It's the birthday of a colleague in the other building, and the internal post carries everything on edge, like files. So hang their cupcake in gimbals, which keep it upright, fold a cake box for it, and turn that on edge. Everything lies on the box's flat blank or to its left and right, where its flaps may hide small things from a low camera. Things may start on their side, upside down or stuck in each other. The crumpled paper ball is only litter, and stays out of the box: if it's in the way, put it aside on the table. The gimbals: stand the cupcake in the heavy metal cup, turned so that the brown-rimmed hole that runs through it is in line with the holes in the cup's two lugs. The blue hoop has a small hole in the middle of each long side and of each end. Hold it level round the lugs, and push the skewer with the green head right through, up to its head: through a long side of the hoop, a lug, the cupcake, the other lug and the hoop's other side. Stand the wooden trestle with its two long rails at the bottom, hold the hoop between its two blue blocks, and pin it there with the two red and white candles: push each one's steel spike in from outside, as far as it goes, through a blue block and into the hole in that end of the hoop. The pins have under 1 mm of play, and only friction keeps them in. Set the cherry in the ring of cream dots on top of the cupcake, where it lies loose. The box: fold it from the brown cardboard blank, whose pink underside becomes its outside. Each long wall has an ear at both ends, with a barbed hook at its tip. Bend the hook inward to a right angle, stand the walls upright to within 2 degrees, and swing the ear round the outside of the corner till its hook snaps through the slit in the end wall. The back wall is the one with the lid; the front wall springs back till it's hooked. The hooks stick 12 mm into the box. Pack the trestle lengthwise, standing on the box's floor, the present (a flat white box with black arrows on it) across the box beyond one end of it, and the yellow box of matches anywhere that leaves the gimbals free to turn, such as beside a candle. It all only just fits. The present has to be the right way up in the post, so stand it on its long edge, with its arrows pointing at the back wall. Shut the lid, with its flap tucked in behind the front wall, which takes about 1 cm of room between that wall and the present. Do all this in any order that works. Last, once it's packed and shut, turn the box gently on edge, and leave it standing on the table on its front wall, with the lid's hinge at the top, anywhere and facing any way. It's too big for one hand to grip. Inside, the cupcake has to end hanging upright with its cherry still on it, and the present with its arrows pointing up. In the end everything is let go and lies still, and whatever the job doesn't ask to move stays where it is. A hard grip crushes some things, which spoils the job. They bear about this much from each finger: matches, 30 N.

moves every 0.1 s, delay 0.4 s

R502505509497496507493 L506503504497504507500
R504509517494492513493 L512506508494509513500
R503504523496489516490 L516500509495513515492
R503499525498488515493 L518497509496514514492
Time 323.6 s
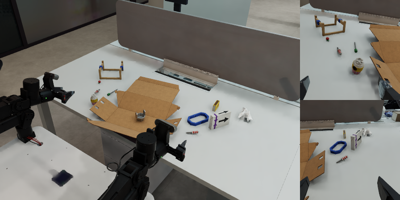C535 R523675437561514578578503438088 L403681525563523574578486439088

R503502525498488516490 L517500509495513515492
R503504524497489516493 L516503509494513516500
R503504524496489516490 L515505508494513517494
R503504523496489516493 L515507507493514517500
R502507522495488517490 L514507506492514517494
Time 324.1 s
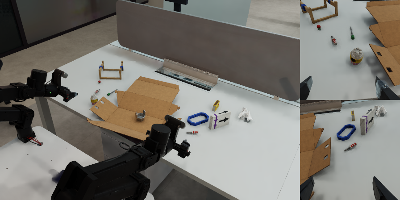C535 R525681443548535581582514445076 L408684528564544563572493431081

R501510521494488518493 L515508505492514517500
R500509521494488518490 L514508504492513517494
R500509520494488517493 L513508505492513518495
R500509520494488517490 L511508506492513518494
R499510519494488518493 L510509505491513518500
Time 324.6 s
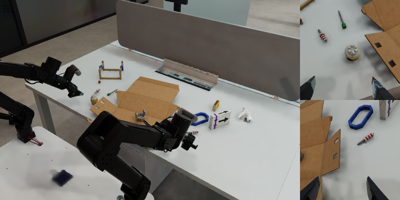C535 R528685454522552583583534457060 L415687533559568544558502419072

R499509519494488519490 L510509504491512518494
R498509518494488519493 L510508503491512518495
R496504510496492512500 L504506500495508512500
R495503508497492511493 L502505500495508511500
R497502511497492512493 L504504501494508512500
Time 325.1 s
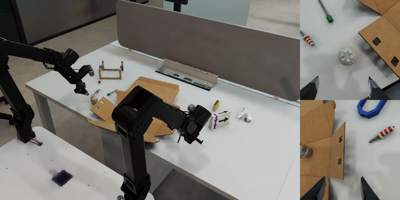C535 R531691466488563577576555466043 L423691537543588520538503407062

R497504511497492512500 L506504502494508512500
R495501505498495508500 L501503498496505508500
R495499504499495507494 L498502497498502504500
R496498506499495507494 L497500497
R496500506499495508500 L499500498
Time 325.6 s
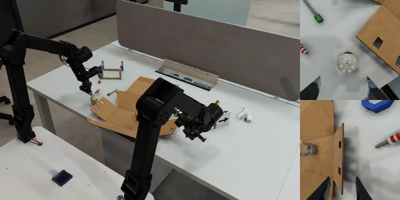C535 R533695472469565570568566469032 L427693539528595509526501403058

R495500506499495508500 L499500498
R496499506499495508500 L499499498
R496498506499496508500
R495497502500497506500
R494496500501498504500
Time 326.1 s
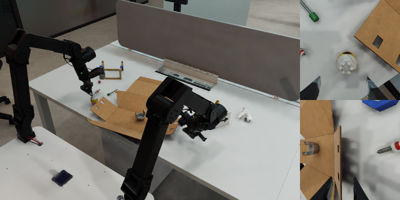C535 R533697475457564564563572470026 L428694539523597505522500402058

R495495500501499502500
R496495501
R497495501
R497495500
R497496500
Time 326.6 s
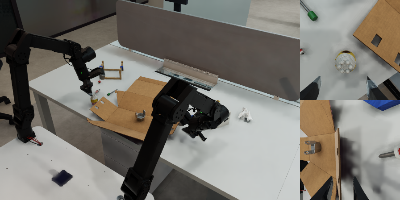C535 R533698477451562561559575471026 L427694539522597504522499402058

R498497500
R499497500
hold
hold
hold
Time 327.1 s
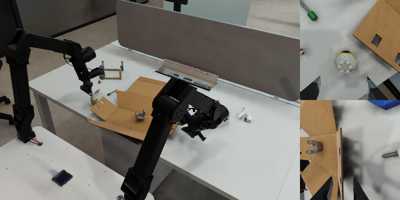C535 R533697477450561561558576471026 L427694539522597504522499402058

hold
R496504506 L503512501500502500500
R492508510501499500500 L506522502500504500500
R493508509 L505520501500503500500
R495509509 L505516501500503499500
R494511509500501501500 L506515502
R494512509 L505516501500502499500
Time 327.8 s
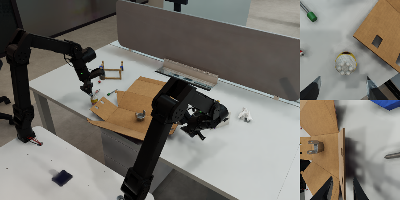C535 R532697477450561561558576472026 L428695539522597504521499402058

R496508506 L505513500
R500505502 L504510500
R501504500 L503508500
R501504500500501501473 L502505500
R501504500500501501473 L502503499
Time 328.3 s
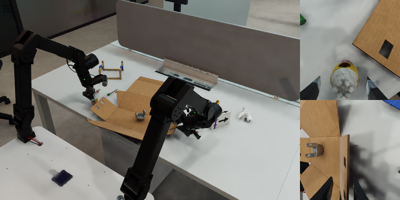C535 R528700482449560561559576474026 L430704540521598503517500401058

R501504500499500501487 L501502499
R501503500500500499495 L501502498
R501502500500500498495 L501502499
R501502499500500498495 L501502499
R502502499
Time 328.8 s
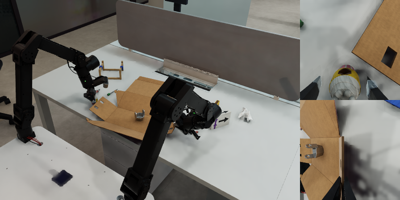C535 R528700483448559562558577474005 L430706540522598504516500401058

R502502499
R500500500499500499495 L500500499499500500472
R499497500500500501495 L500500499500500500472
R497495501501500503495 L500500500500500500485
R496492501501500504495 L500500500500500500495
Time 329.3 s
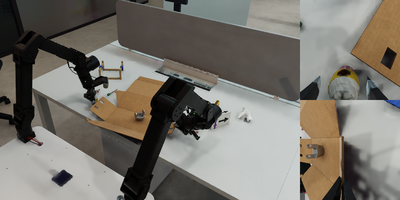C535 R528701483448558562557578474005 L431706540522597503516500401058

R496492501501500504495 L500499500500500500495
R496493501502500504495 L500499500500500500495
R496493502502500503495 L499500500500500500505
R496493502502500503495
R496494502502499503495
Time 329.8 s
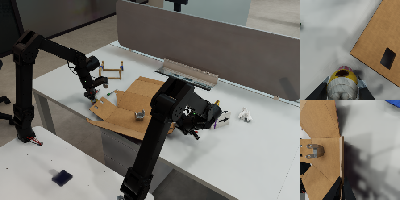C535 R528701483448559562557578474005 L431706540522597503516499401036

R497494502502499503495
R497494502502499503495
R498497501
hold
hold
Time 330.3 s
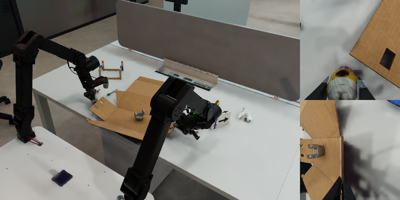C535 R528700483448558562556578474005 L431706540522597503516499401036

hold
hold
hold
hold
hold
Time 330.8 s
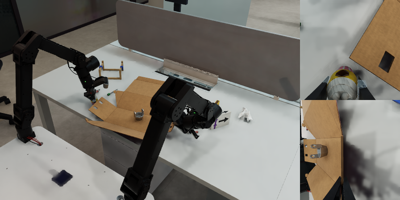C535 R527698483446556563555580476004 L431706540522597503516499401036

R498501495500502500496 L501485499
R497501491499505500496 L502470498
R497499490499506500496 L503462499
R498498490500507499496 L511465493
R499499490500507499496 L517470487499498501500
R500499491500507498497 L520473485
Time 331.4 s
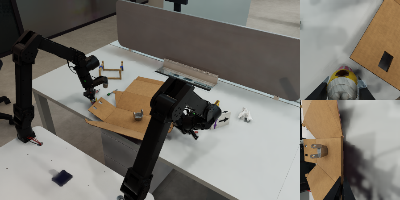C535 R526699483446555563554581476004 L430705539522598502516499401036

R500500491499507498497 L522477485500497500500
R500500491499507498497 L524481483501496500500
R501500491499507498497 L526484483501496500500
R500501490499508498497 L528489482500496500500
R500501488499509498497 L530494482500495501500
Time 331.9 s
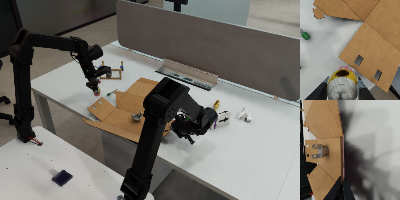C535 R522699477451555568551581472003 L437688535523597502516498401036

R500501489499509498497 L530496482500495501500
R503501494499506498497 L530497482501495500500
R506501499499504498497 L530498482501495500500
R507501500499503498497 L531499482501496500500
R507501500499503498497 L531500482500496500500
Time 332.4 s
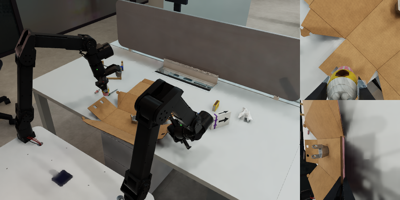C535 R519698471457555571548581467003 L451683525522597503519498402036

R507501500499503498497 L531501481500496500500
R507501500499503498497 L530501482501496500500
R506501500499503498497 L530503482501496500500
R504501500 L530505483501495500500
L528506484501495500500
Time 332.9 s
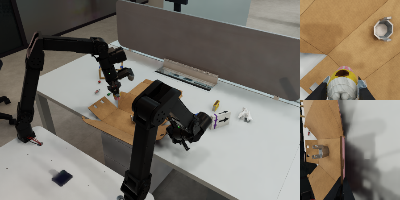C535 R519698470458555572547581466003 L463682516522597503523498403036

L518504490501497500500
L514505493501497500500
L513506494502497500500
L514507494502498500500
L513505494
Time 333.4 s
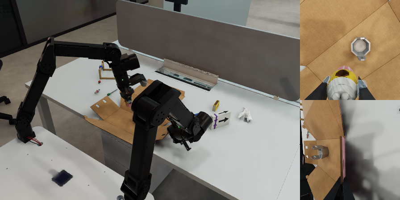C535 R520698470460556573548580465003 L478684506522597504527498404036

L511503497501498499500
L509503498
L508503498
L508503498
L508502498
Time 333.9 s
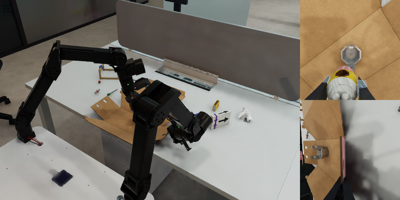C535 R520699470461556573548580464003 L483687502521598504529498404036

L507502498
L505501499
L503500501
L503499502
L503499502
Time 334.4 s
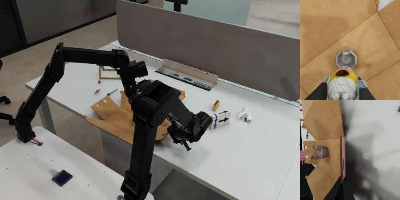C535 R520699470461556573548580464003 L486689500521598504530498405036

L502499502
L502500502
L502500502
hold
hold
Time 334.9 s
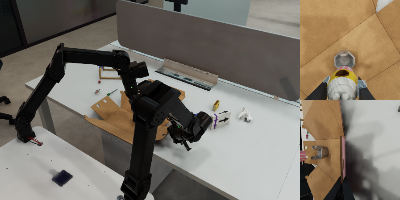C535 R520699470461556573548580464003 L487689500521598504530498405036

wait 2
R499500500500500500517 L502509501
R499500500500500500517 L503520502500502501500
R498498501501499501512 L502529501
R496498500 L500532501
R506490493500499500500 L501522501
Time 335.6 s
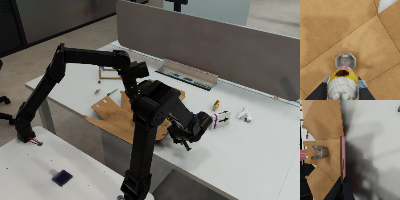C535 R521699470462556573548580464005 L487690500522597506530499405036

R517481487500499497500 L502513502
R520480486500500495500 L501508501
R518489503498500491514 L500505501
R520497519497500487514 L499503501
R521500523497501487508
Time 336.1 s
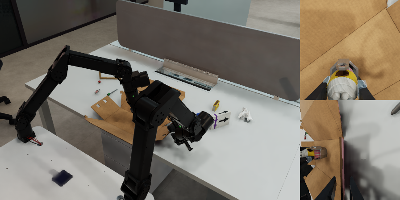C535 R523697469463558573550578463018 L488701500521598505529499404036

R523502524497503486500
R525502526496503485500
R524501525497503486500
R524501525497503486500 L499501500500500500514
R526501527496503485500 L500500500500500500510
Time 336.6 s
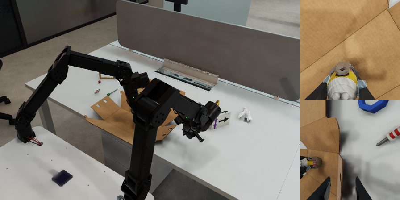C535 R533692473474565572563568461032 L488702500521598506529499404036

R524500525497503486500 L500499499500500500505
R524500525497503485500
R526500527497502484500
R524500525498502485500
R525499525498502485500
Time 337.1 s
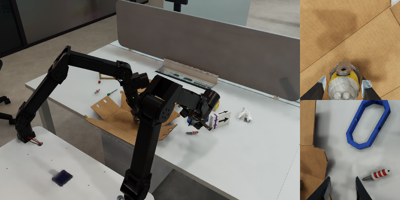C535 R544693485493572569575549456032 L488703501521598506529499404046

R527499527497503483500
R524498525497502484500
R524499525497502484500
R527500527497503483500
R525500524498503485500
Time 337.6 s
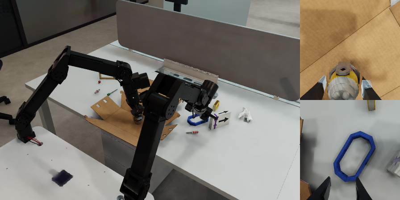C535 R554693495509575566582532452032 L488703501521598506529499404046

R524501525498503485500
R525501526498503484500
R524501524498503484500
R515500515499501490500
R513499512499501492500
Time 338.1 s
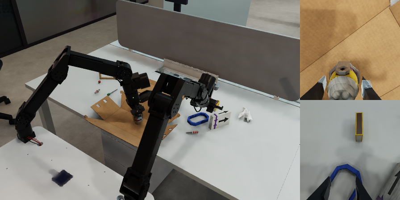C535 R566694508530573561586507449032 L488703500521598506529499404046

R513500513499502492500
R513502512499502492500
R509502511499502493500
R508499510500501494500
R508498508501501494500
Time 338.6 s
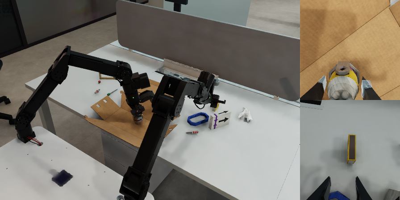C535 R574695516543569558585491448032 L488703500521598506529499404046

R508498508501501495500
R508499508500502495500
R507499508500502495500
R505499506500501496500
R503498503
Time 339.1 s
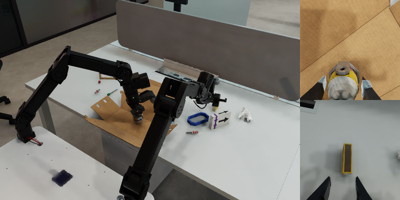C535 R577697520549566557584484448032 L488703500521598506529499404046

R503497502
R502497502
R502497502
R502497502
R502498501
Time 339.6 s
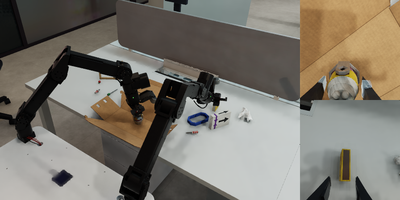C535 R579698522552565556583479448032 L488703500521598506529499404046

hold
hold
hold
hold
R505506507 L495486501500499499500
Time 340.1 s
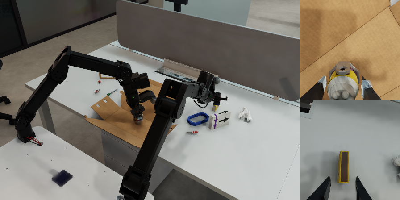C535 R580697522553564556582479447032 L488703500521598506529499404046

R511513513 L491471502
R512519514 L488463503501498499500
R507515507 L491477503
R505509503498501500500 L485492514502495498494
R505505504 L478499524504491495494
R506507504 L476497532505489492488
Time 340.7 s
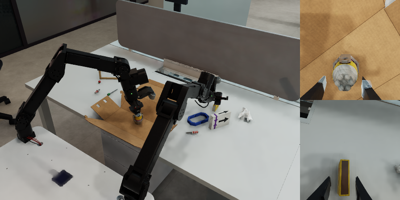C535 R583699527554562557582478446032 L486696501522597506529499404046

R503507501 L488496524504492493488
R501504499 L489499522504493493488
L484502524505492493490
L479500531506489492494
R500501498 L487499526505491493500
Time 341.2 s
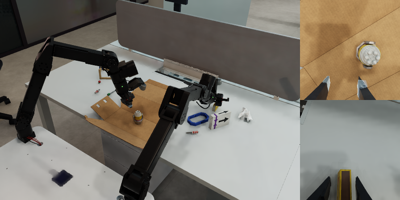C535 R585704530554563556581478446032 L477690509526596513539502408034

R500501498 L487499524504492493500
R501501498 L484501525504492492500
L479500531505490491500
L487499525505492493500
R500500500500499501494 L487500524505492494500
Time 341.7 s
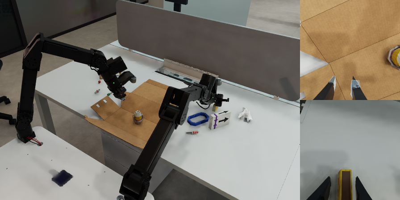C535 R585704530554563555581477446032 L468690520533591524550504414022

R499500501501499500494 L483502525505492493500
R500500501501500500488 L478503531506490492500
R500499501501500500488 L486501525505492493500
R500497501501500500488 L487504524505493493500
R499498501501500500491 L484509525505492492500
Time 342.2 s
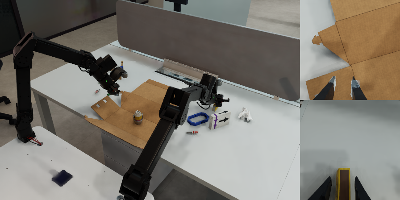C535 R586704529554564555581477446030 L461690529538586533560504420022

R500498501500500500492 L481512528505491492500
R500498501500500500494 L488508522504494494500
R500499501500500500504 L493508517504496494500
R499502500 L494511514503496495500
R499502499 L493513512502496496500
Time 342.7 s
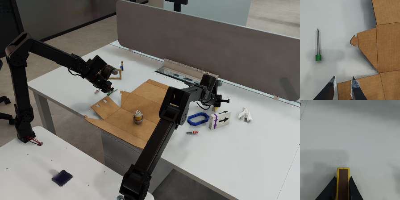C535 R586705529554564555581477446017 L451693541541580544571503430022

R499502499 L495512511502497497500
R499502499 L496510509502498497500
L497509507502499497500
L498508506501499498500
L498507506501499498500
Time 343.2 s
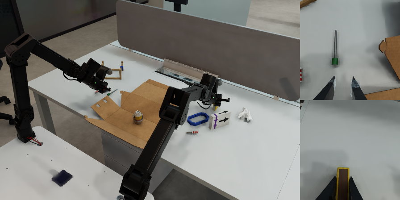C535 R586704529554563555581477446017 L444698550542574553578501437022

L497508505
L497508505500499498500
L499507504
L500504502
L501503500
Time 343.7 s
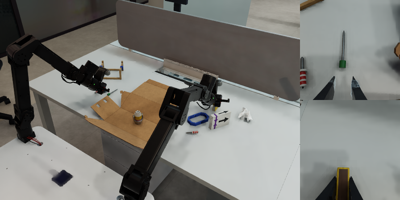C535 R586705529554564555581477446017 L442700553542572556580500440022

L501503500
L501503500
L501503500
L500503500
L500502500
hold
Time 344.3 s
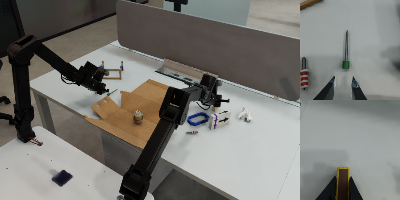C535 R586705529554564555581477446017 L441702554542571556580499441022

hold
hold
R496478499500498500500
R491456498500497500500
R473452496500491501500
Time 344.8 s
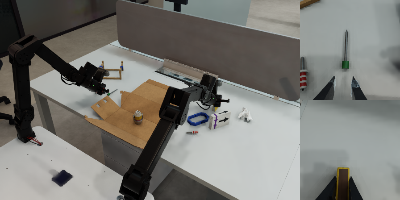C535 R586705529554564555581477446017 L442702554542571556580499440022

R457461494499486502500
R453480495498484503500
R458488495498485502500
R463489494498486501500
R479492497499492500500
R478493498500492500500
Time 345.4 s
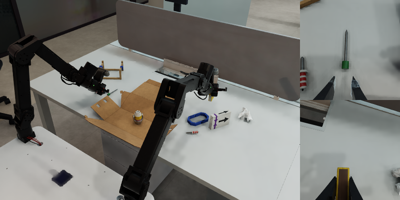C535 R578688527549564560586479453017 L442702554543571556580499440022

R469498495499489501500
R461495496499486502500
R475493500500490501500
R475497498500490501500
R468503494498489501500
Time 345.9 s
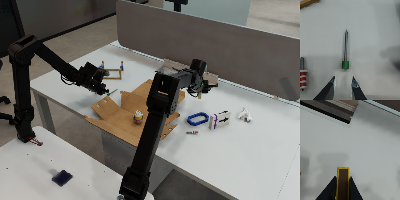C535 R562682525536566566593481469017 L442702554543571556580499440022

R462502494499487502500
R472500499500490501500
R474501498500490501500
R470503495499489501500
R461503494499486502500
